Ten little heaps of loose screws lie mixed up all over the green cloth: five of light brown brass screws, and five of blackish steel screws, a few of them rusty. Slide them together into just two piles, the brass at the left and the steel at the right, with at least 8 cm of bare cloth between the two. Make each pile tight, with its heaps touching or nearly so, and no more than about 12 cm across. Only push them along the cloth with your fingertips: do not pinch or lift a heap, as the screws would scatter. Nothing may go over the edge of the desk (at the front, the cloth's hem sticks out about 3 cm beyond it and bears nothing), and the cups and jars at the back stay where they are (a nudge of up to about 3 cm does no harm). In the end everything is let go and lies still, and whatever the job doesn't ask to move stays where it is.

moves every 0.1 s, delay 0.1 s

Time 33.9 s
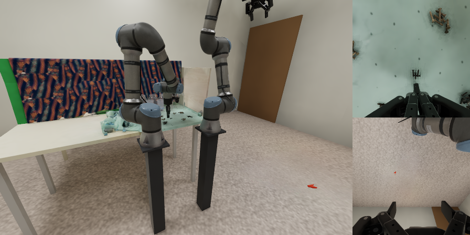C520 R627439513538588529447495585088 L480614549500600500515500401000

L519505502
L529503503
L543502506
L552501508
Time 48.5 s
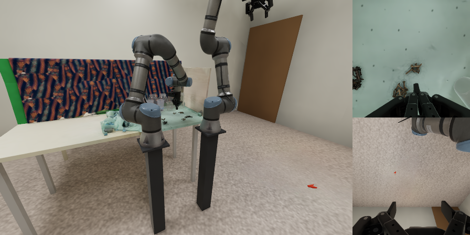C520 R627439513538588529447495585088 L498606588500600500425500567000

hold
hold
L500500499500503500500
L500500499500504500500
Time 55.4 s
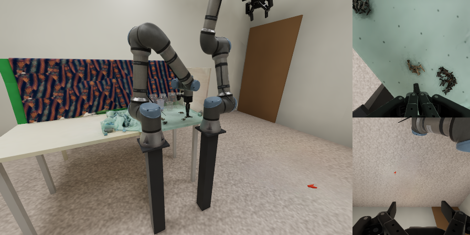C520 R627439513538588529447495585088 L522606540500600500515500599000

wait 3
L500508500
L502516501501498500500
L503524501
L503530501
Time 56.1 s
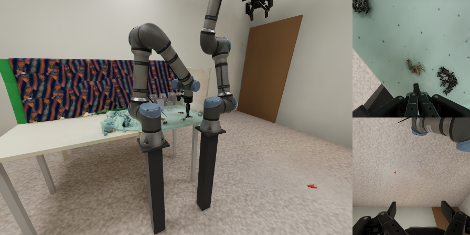C520 R627439513538588529447495585088 L522608540500600500514500599000

L502527500
L501521500
L497514500
L493508501
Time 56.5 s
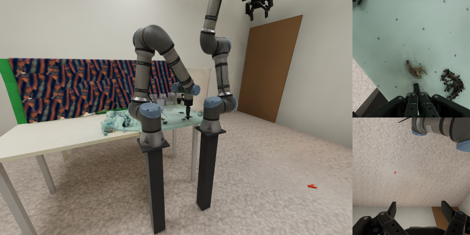C520 R627439513538588529447495585088 L523614540500600500513500599000

L483505502
L473502504
L460501505
L451500507
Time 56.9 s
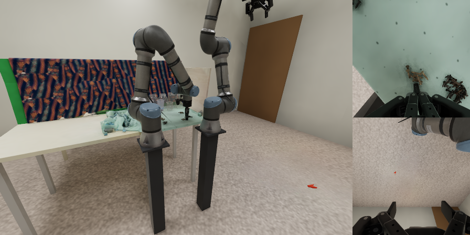C520 R627439513538588529447495585088 L518615541500600500513500599000

L449500507
L450500507
L459499506
L468499505
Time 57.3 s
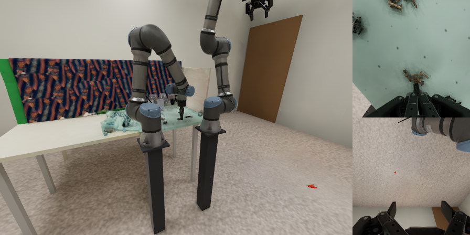C520 R627439513538588529447495585088 L506615542500600500513500599000

L479499503
L487499502
L493500501
L497500501
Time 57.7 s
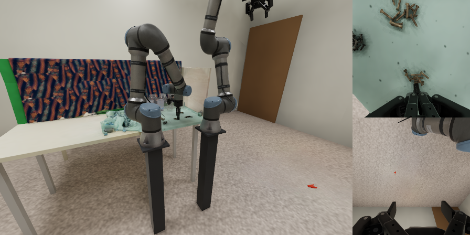C520 R627439513538588529447495585088 L501615543500600500513500599000

L499500500
hold
hold
hold
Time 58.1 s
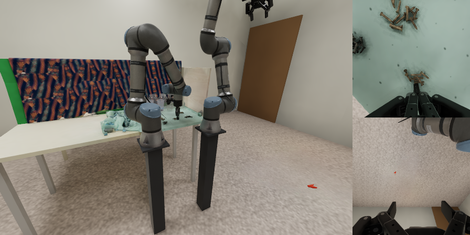C520 R627439513538588529447495585088 L501615543500600500513500599000

hold
L498500500
L494500501
L483500503
L473500504
L461500506
L452500507
L450500507
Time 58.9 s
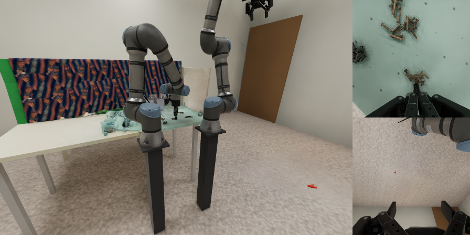C520 R627439513538588529447495585088 L494615544500600500513500599000

L451500507
L460500505
L468500504
L479500503
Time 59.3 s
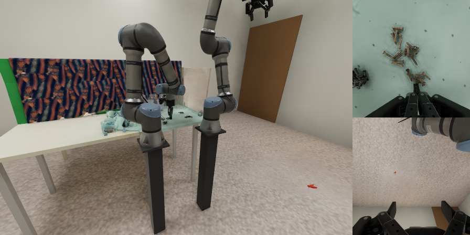C520 R627439513538588529447495585088 L483615546500600500513500599000

L487500502
L493500501
L496500500
hold
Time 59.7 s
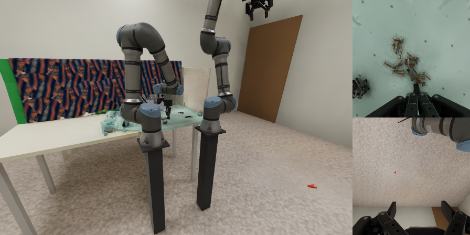C520 R627439513538588529447495585088 L480615546500600500513500599000

hold
hold
hold
hold
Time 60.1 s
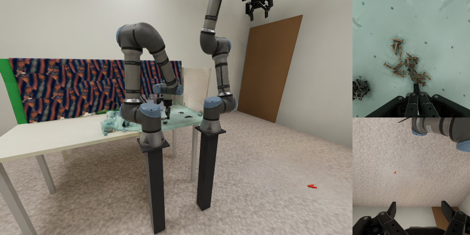C520 R627439513538588529447495585088 L479615546500600500513500599000

hold
L498500501
L496500501
L489500502
L484500503
L483500503
L484500503
L488500502
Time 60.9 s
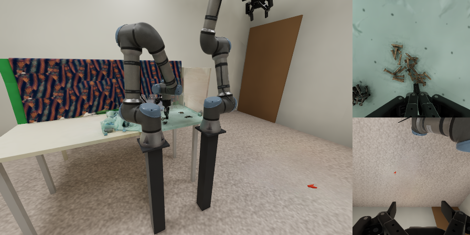C520 R627439513538588529447495585088 L476615547500600500513500599000

L492500501
L496500501
L498500500
hold
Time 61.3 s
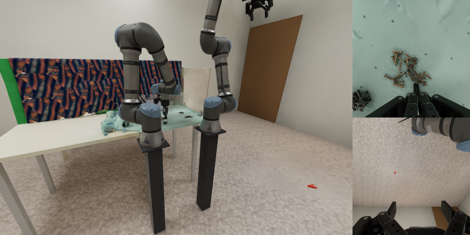C520 R627439513538588529447495585088 L474615547500600500513500599000

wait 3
L502497500
L504494500
L506486500
L507479501
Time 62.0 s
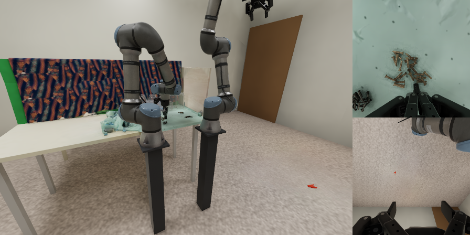C520 R627439513538588529447495585088 L474614547500600500513500599000

L515472512500493500500
L522468522500486500500
L538470542500473500500
L551474559500463500500
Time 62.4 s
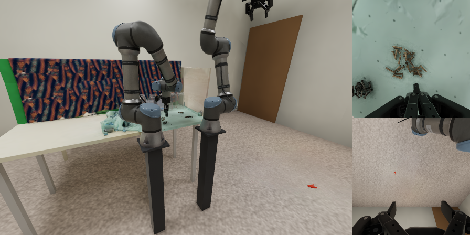C520 R627439513538588529447495585088 L478608550500600500506500600000

L563481573500454500500
L570488582500448500500
L575495587500445500500
L577501590500443500500
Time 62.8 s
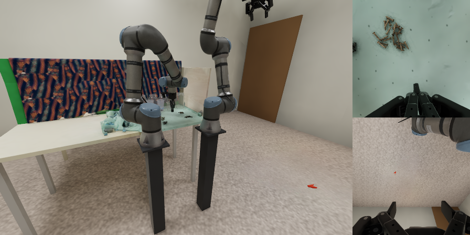C520 R627439513538588529447495585088 L493603568500600500468500595000

L574507586500445500500
L570510582500448500500
L555510564500459500500
L541509548500470500500
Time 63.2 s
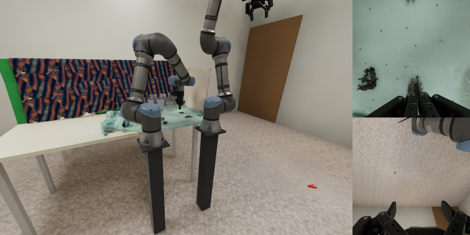C520 R627439513538588529447495585088 L510604588500600500430500571000

L526507530500481500500
L515505517499489500500
L508503509499495500500
L504502504
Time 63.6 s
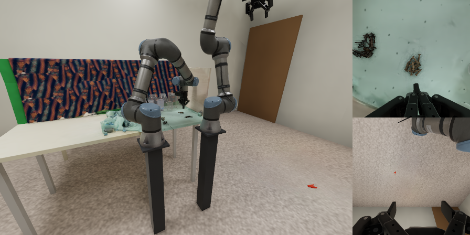C520 R627439513538588529447495585088 L515605595500600500420500560000

L502501502
hold
hold
hold
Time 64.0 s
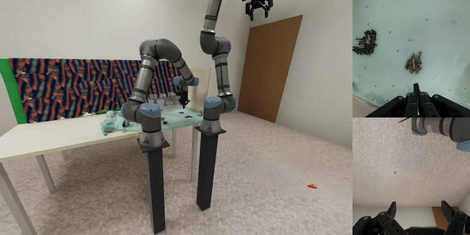C520 R627439513538588529447495585088 L516606596500600499419501559000

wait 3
L500508499
L501516499
L501525499
L501531498
L501527498
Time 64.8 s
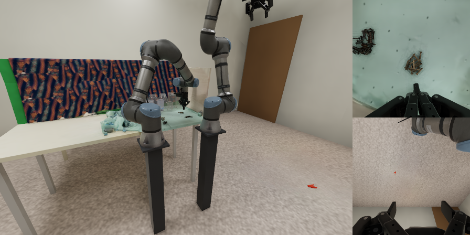C520 R627439513538588529447495585088 L516610596500600499419501559000

L501521498
L498514496
L496508494
L490504486
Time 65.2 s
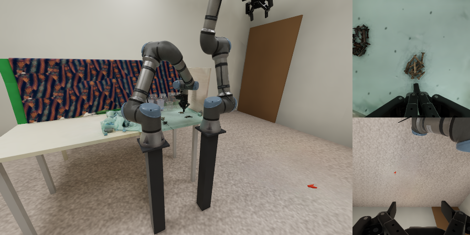C520 R627439513538588529447495585088 L516614595500600499419501559000

L484502478
L477499469
L471499462
L467499457
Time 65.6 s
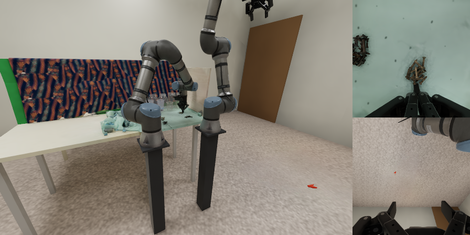C520 R627439513538588529447495585088 L512615589500600499419501559000

L465499453
L466499455
L468498458
L475498467
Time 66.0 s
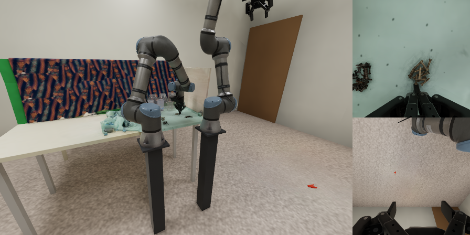C520 R627439513538588529447495585088 L504615579500600499419501559000

L480498474
L487499483
L492499490
L496499495
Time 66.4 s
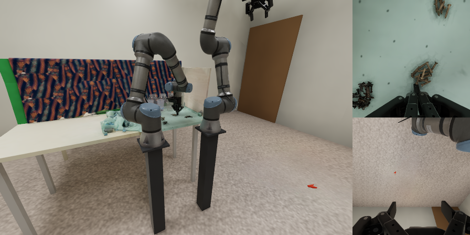C520 R627439513538588529447495585088 L499615573500600499419501559000

L498499498
hold
hold
hold
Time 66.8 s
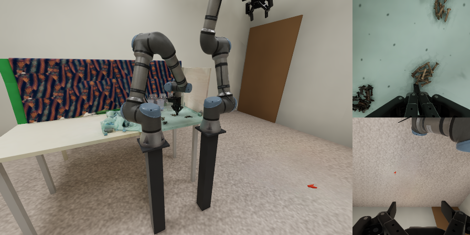C520 R627439513538588529447495585088 L499615572500600499419501559000

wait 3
L503500504
L505500508
L500500512500495500500
L494501513500490500500
L489501513500488500500
L486501511500486501500
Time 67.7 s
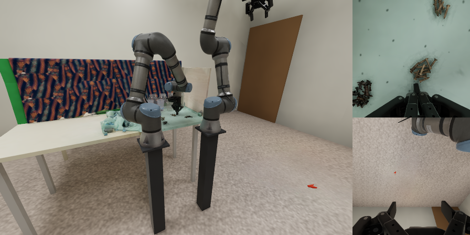C520 R627439513538588529447495585088 L499614575501600500417501556000

L487501505500490501500
L489501498500493501500
L486501486500496500500
L483501475
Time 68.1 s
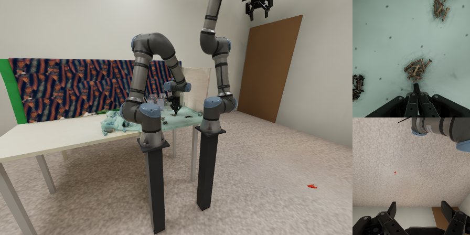C520 R627439513538588529447495585088 L496615576500600500413500549000

L478500464
L474501455
L472501448
L470501445
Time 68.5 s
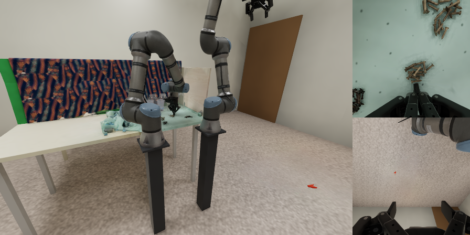C520 R627439513538588529447495585088 L490615567500600500412500548000

L471501447
L473500450
L478500459
L483500468
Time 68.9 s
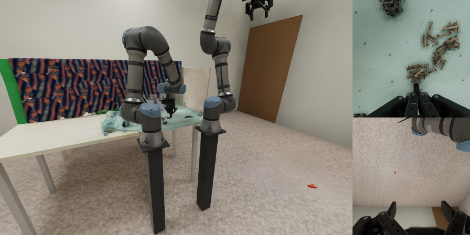C520 R627439513538588529447495585088 L484615555500600500412500548000

L489500479
L494501488
L497501493
L499501497
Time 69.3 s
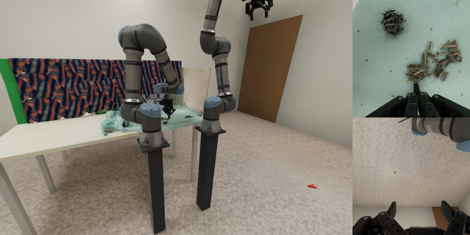C520 R627439513538588529447495585088 L481615550500600500412500548000

L499500498
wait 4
L501501501499501500500
L502501501500503500500
L506501500500516500500
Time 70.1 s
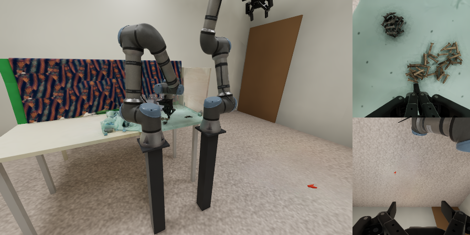C520 R627439513538588529447495585088 L481615549500600500412500548000

L509501499500528500500
L512500494500546500500
L514500490500560500500
L512500485500569500500
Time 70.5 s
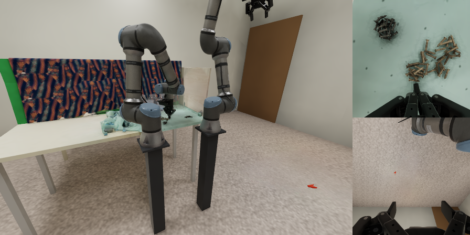C520 R627439513538588529447495585088 L483615549500600500428500569000

L510500481500574500500
L507500482500565500500
L505500484500555500500
L500500490500538500500
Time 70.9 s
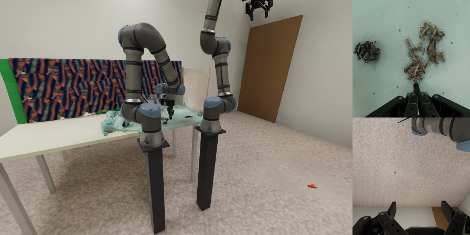C520 R627439513538588529447495585088 L485615544500600499477501597000

L495500494500524500500
L487500497501513500500
L479500499501506500500
L478500500
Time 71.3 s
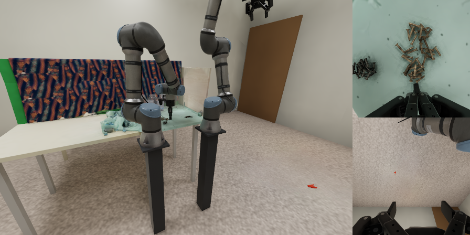C520 R627439513538588529447495585088 L484615543500600499496501600000

L479500500
L485500500
L491500500
L495500501
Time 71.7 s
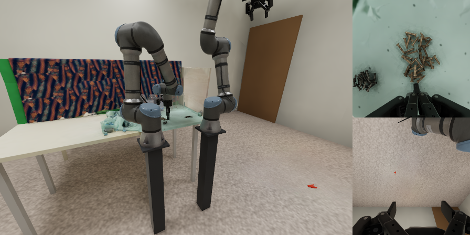C520 R627439513538588529447495585088 L479615542500600500497500600000

L498500501
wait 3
L501497501
L503494500
L504486500
L506479500500501500500
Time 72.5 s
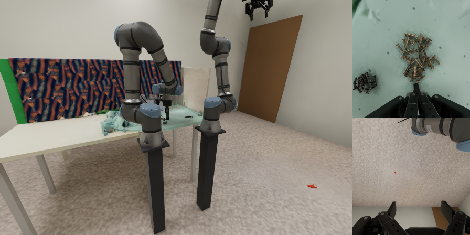C520 R627439513538588529447495585088 L479614542500600500497500600000

L503473496500512500500
L500470491500523500500
L495473483500544500500
L491477475500562500500
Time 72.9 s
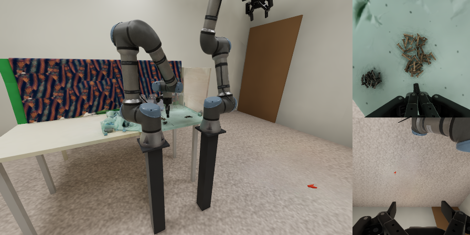C520 R627439513538588529447495585088 L479608541500600500509500600000

L488483469500577500500
L486488464499586501500
L485492462500591501500
L485495461500594501500
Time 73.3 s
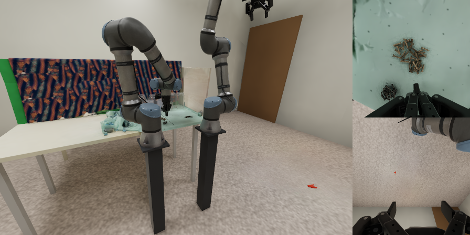C520 R627439513538588529447495585088 L476603533500600500573500569000

L484499461500596500500
L484501460500599500500
L484504459499601500500
L483506458499603500500
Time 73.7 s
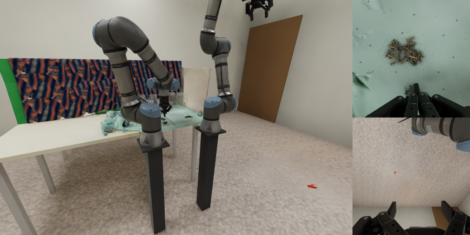C520 R627439513538588529447495585088 L473603526500600501599500512000

L484507459499600500500
L484508460500597500500
L487507467500581500500
L490506473500564500500
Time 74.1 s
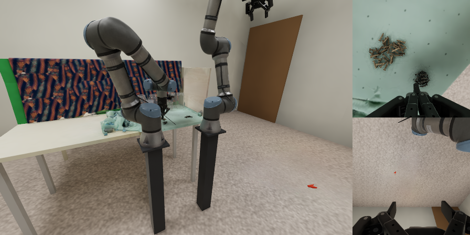C520 R627439513538588529447495585088 L470604517500600500582500443000

L493505482500543500500
L496503489500525500500
L498502494500513500500
L499501496500506500500
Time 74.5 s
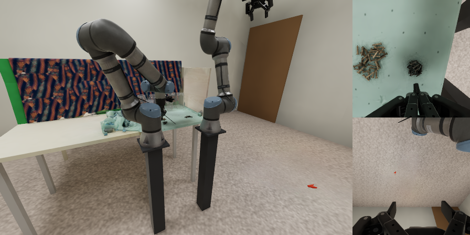C520 R627439513538588529447495585088 L468605513500600500558500418000

L499501498
hold
hold
hold
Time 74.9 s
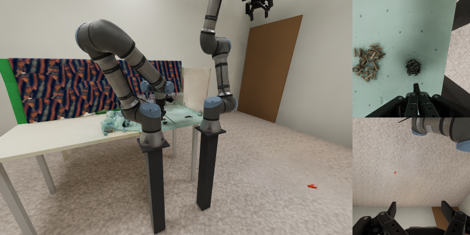C520 R627439513538588529447495585088 L468606513500600500556500417000

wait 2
L499508501
L497516501500501500500
L497524502
L497530502
